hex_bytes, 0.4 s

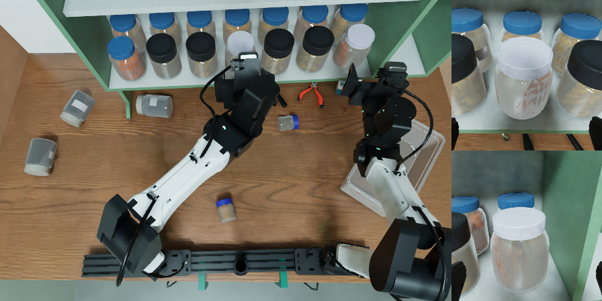R 355 603 439, 9 1 100, 100 0 -9, 92. L 32 590 419, -3 33 94, 100 -4 4, 91. Camera 916, -2 94 35, 100 2 0

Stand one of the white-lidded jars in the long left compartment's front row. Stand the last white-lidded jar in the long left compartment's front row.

7FE8008008007FF8000008097F87F580480B7F8000
